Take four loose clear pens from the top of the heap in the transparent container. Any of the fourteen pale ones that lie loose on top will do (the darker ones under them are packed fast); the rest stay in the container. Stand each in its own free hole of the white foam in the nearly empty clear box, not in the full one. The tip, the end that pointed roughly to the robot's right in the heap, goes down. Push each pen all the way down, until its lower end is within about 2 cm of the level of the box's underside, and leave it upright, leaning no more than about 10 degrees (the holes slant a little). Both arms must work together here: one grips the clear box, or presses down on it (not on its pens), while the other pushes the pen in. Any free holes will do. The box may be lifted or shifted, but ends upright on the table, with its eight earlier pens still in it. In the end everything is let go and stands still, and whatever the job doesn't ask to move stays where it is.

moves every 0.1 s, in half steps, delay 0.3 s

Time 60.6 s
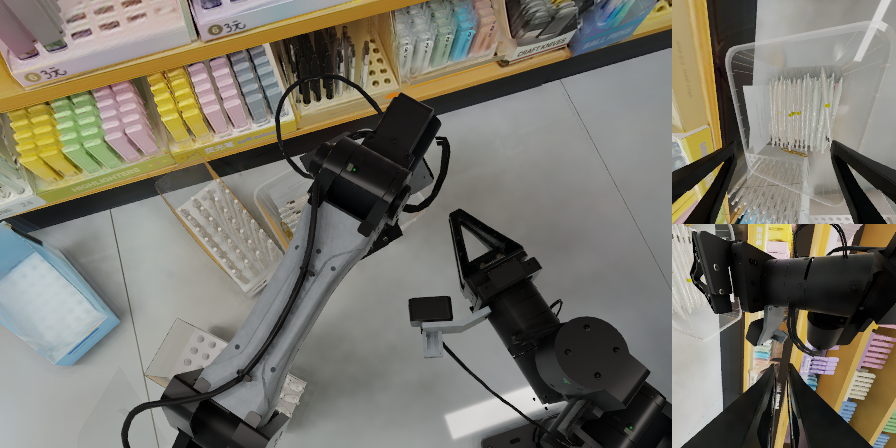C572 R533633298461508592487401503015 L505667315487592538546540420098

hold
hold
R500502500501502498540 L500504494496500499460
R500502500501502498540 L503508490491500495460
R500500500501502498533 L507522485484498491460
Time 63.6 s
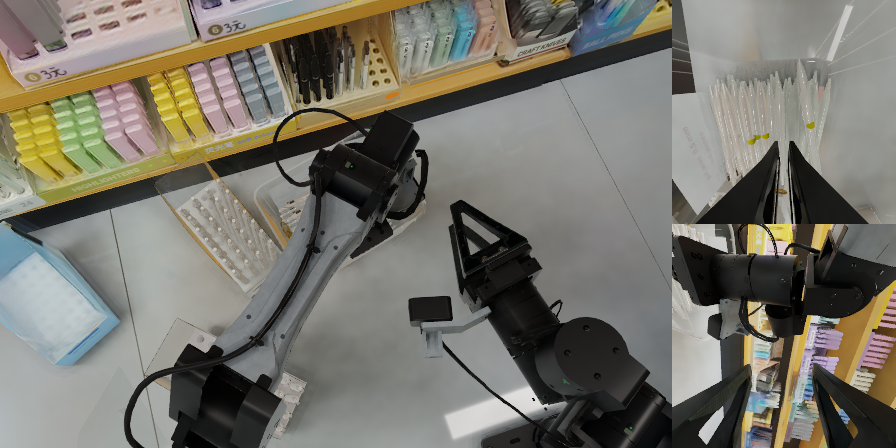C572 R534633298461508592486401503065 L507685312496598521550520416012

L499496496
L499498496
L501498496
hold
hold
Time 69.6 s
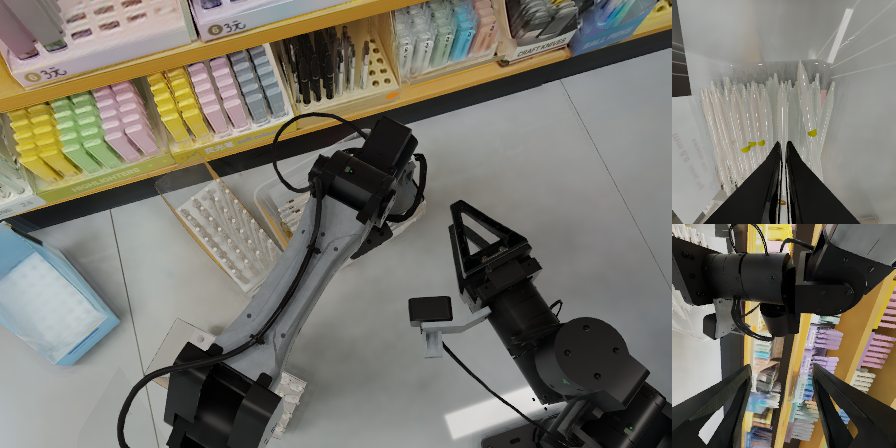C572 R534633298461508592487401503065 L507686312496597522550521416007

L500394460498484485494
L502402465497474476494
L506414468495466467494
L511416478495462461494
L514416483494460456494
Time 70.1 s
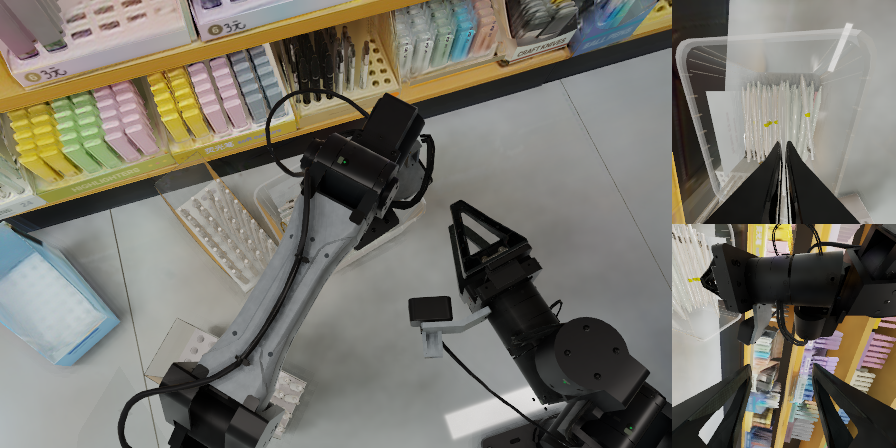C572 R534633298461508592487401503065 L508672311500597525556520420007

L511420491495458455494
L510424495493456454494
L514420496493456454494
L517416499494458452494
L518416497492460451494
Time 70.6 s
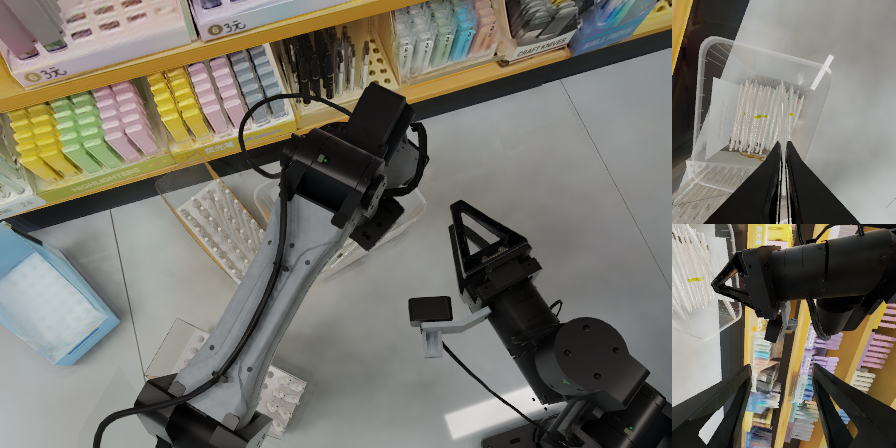C572 R534633298461508592487401503065 L510663309517596521578500437007

L516412496492460451494
L514408496490460451494
L516406495488462450494
L514404494486464450494
L513406491486464452494
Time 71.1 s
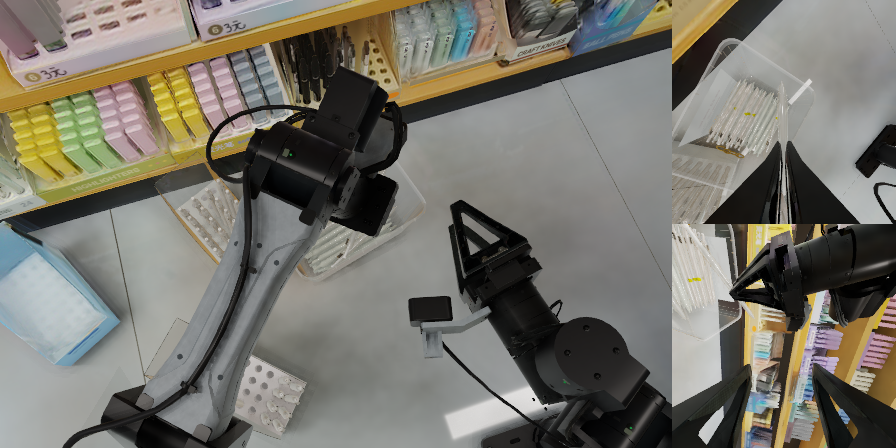C572 R534633298461508592487401503065 L512655310532592520588479458007

L512404489484466451494
L512402487482468450494
L524402491482468450494
L533408493480470450494
L552428495481474454494
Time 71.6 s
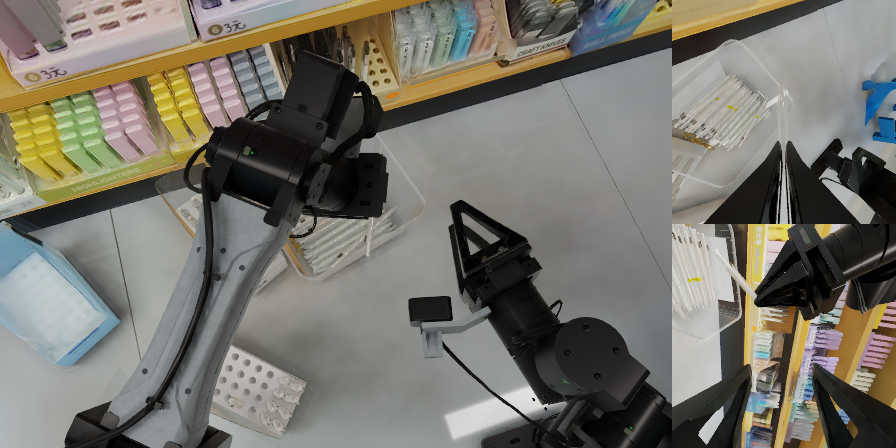C572 R534633298461508592487401503065 L513646310550585519587453483007

L562442496483480459494
L563450498487484467494
L549450496496492474494
L547454496496496478494
L540462498498496480494
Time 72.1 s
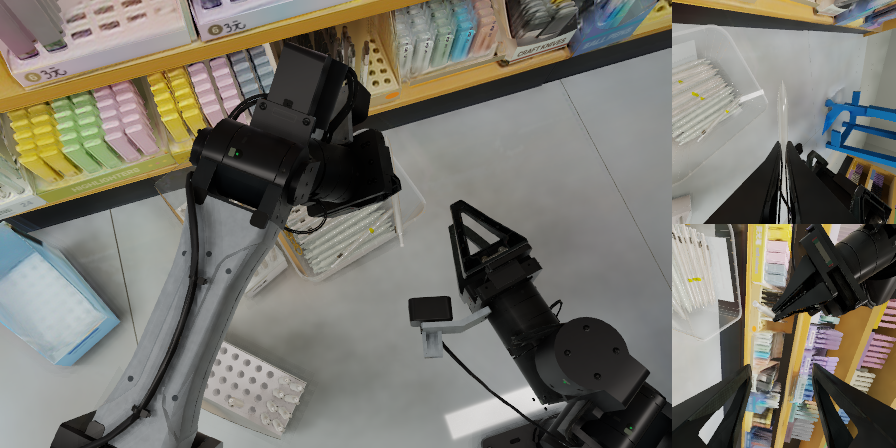C572 R534633298461508592487401503065 L518640311563575518576435507007

L536468498497496482494
L536472498498498485494
L532478497498500487494
L532482499497500489494
L531484501497500489494
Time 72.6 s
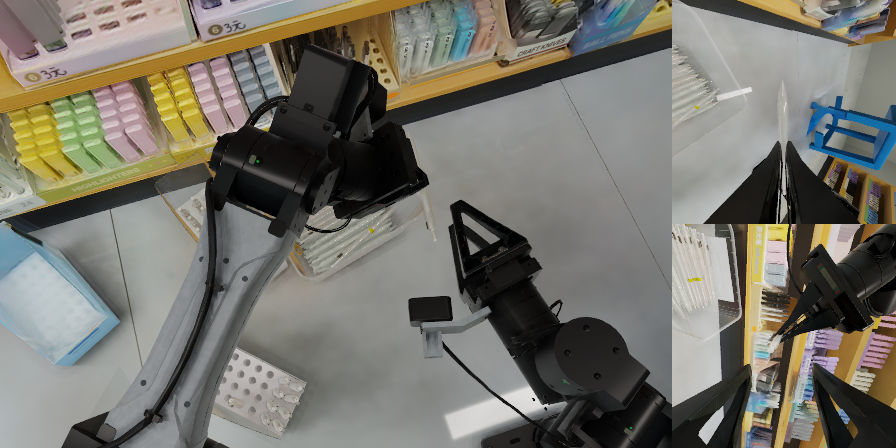C572 R534633298461508592487401503065 L525637311569570519569429513007

L531486501497500489494
L527484502499502489494
L521480500503502490494
L515480500503502490494
L513482500504504493494
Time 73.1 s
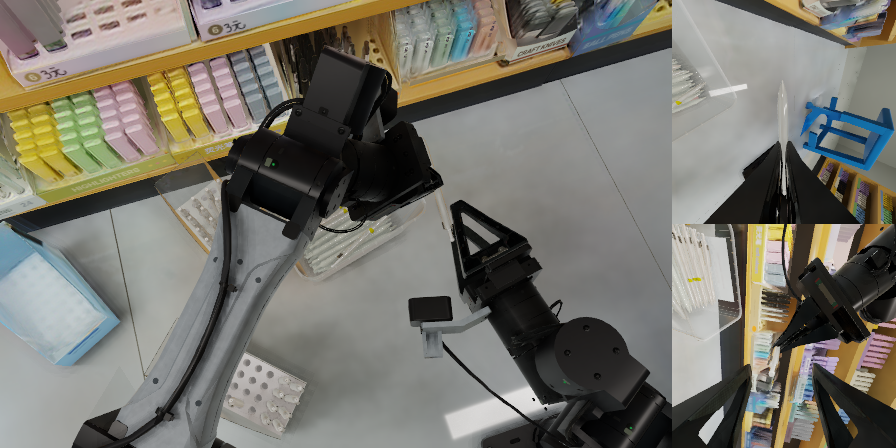C572 R534633298461508592487401503065 L528638311571569517567427517007

L511482497504504495494
L509480497504504495494
L509480499504504495494
L507486498
L504496499
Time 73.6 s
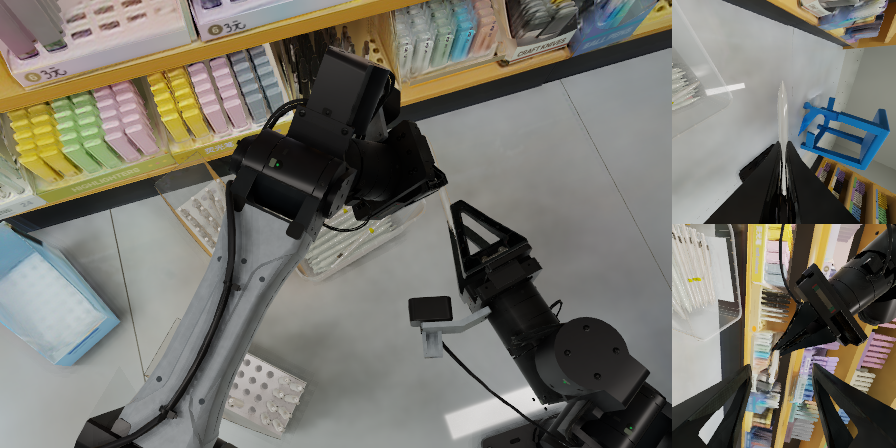C572 R534633298461508592487401503065 L529637311572567518565426517007

L501506498
L500510500
L498508499
L498504499
hold
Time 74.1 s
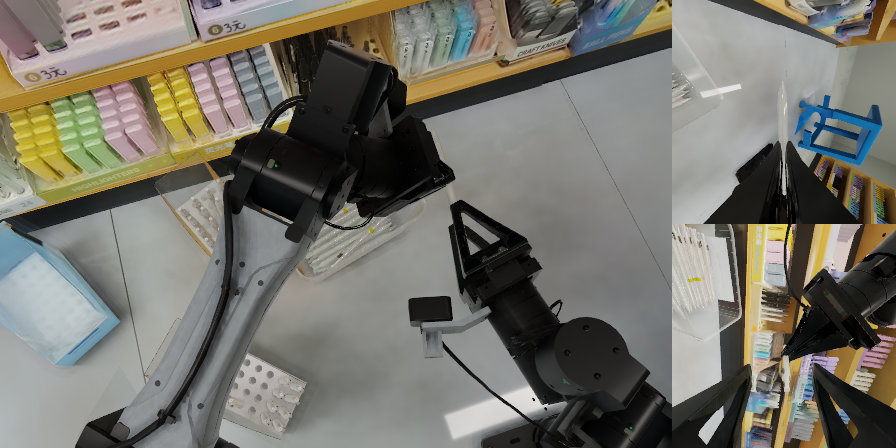C572 R534633298461508592487401503065 L530635311574565518564424515007

hold
hold
hold
hold
R498502501500500500460
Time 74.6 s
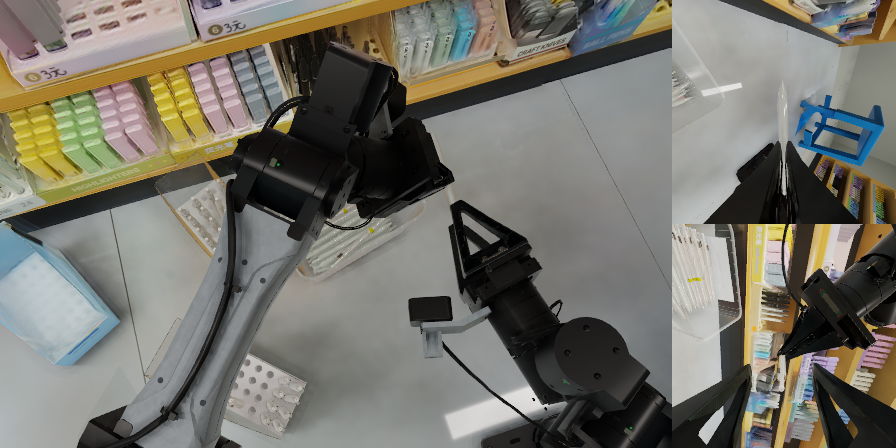C572 R534633298461508592487401503065 L530636311573566517564425516007

R494502505500500500460
R495502503500500500460
R495498503502500501475
R498494499502500501485
R500500500500500500494
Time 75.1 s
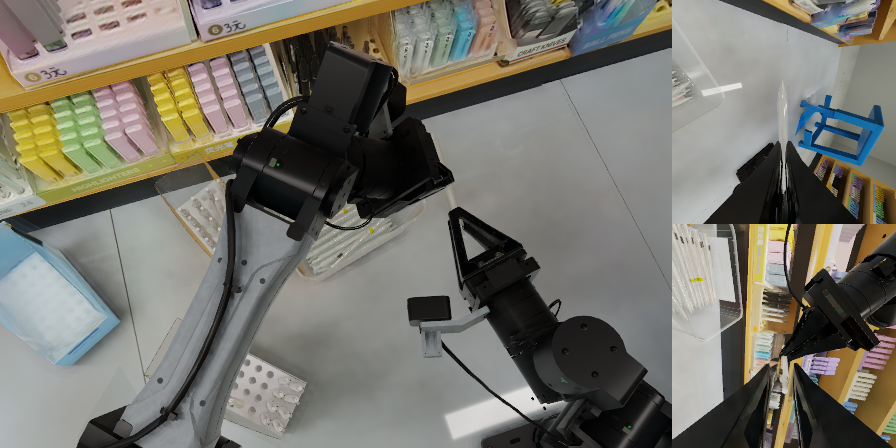C572 R533634298461509592486401504016 L530636311573566517564425516007

R500500500500500500494
R500500500500500500494 L499496502
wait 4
L500496500502500499540
L498496499502500499540
L484484499502500499540
L467474498500500500540
R484492497496494499494 L441472494496496505540
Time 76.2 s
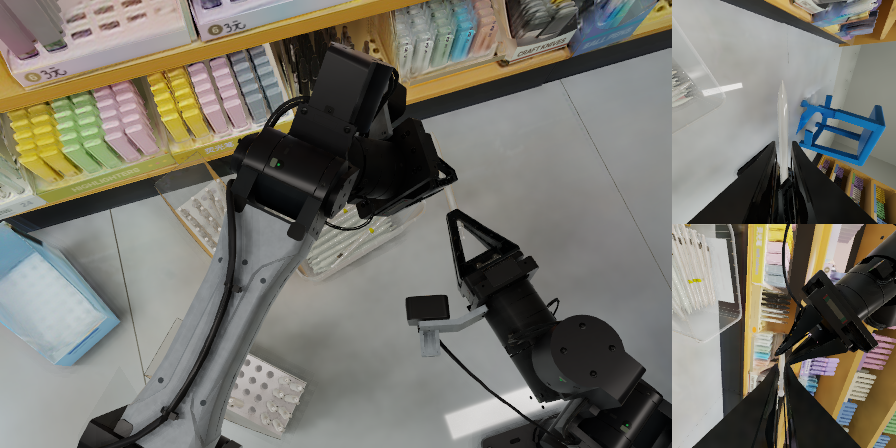C572 R533633298461508592486401503008 L530636311573566517564425515045

R470484495490490497494 L413474498491490508528
R466480496490488499494 L415498497486488510511
R451474489484482499494 L411514490481484515500
R438478483476478497494 L413514484480482517500
R435480480474476496494 L419512479482482518500
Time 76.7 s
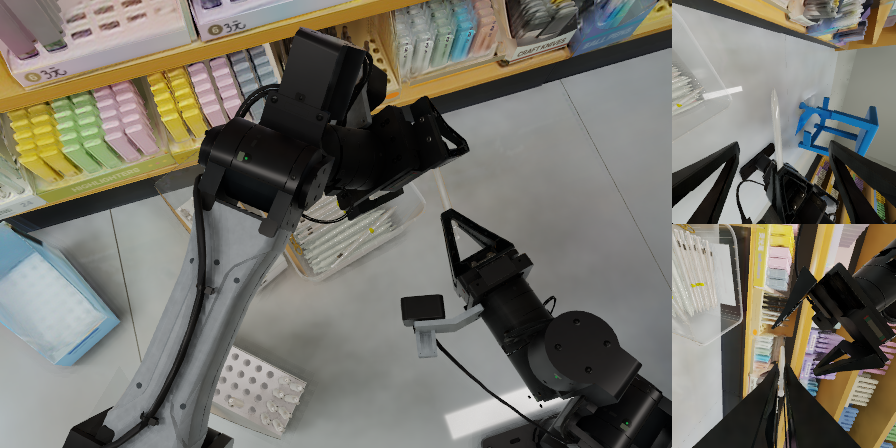C572 R529631298458511590485401505008 L521632313572567520565426518097

R434482476470476495494 L408514478482480518500
R438492471467476492494 L402518478480478519500
R442494470469478493494 L410518479482480519500
R442494465469478493494 L409518476482480519500
R443502462466478489494 L406524467477480520500
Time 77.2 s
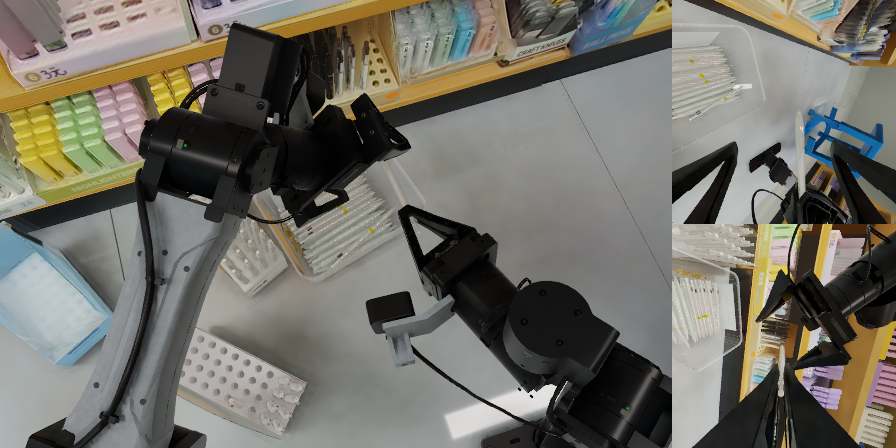C572 R516626296447525581480404517008 L506635312564574519567434533098

R447504463467478490494 L412522465477480520500
R448504459466480489494 L409520462479480521500
R449508455464480487494 L407522457477480520500
R453508456466480488494 L413522455478480518500
R456512453464480487494 L412522452476480518500
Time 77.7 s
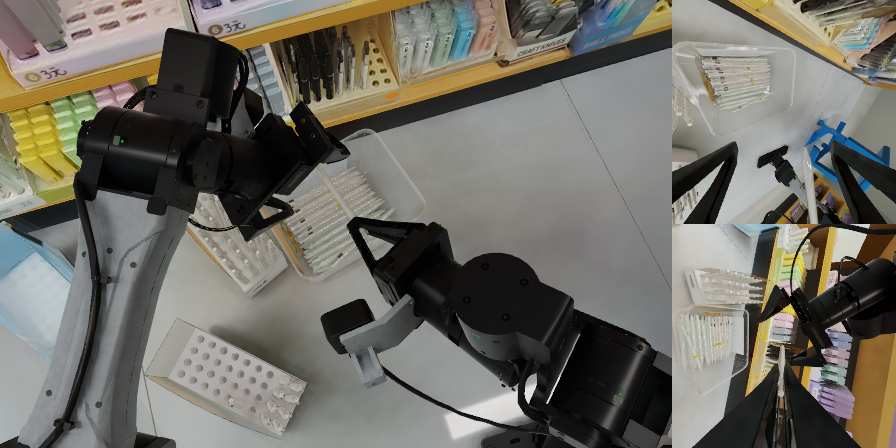C572 R503622291438540567473408530008 L490639311554582519568444547098

R459516450461482484494 L411524448475480520500
R461514450463482484494 L420522448476482518500
R460516446463482484494 L417524443474482517500
R466520441462484482494 L415526436474480517500
R469522443464484483494 L421524436474482517500
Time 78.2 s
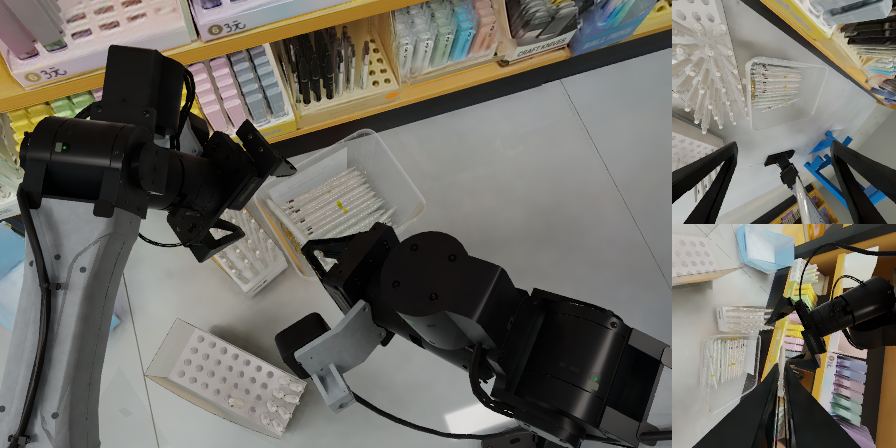C572 R490620284433557548462418544008 L473644305544588515566457562098

R472522441462486480494 L422526432472482517500
R474526440461486478494 L423524430472482517500
R478524443463486478494 L430528428472484517500
R479528439461486478494 L430528422470484516500
R484530435460488475494 L431528418470484516500
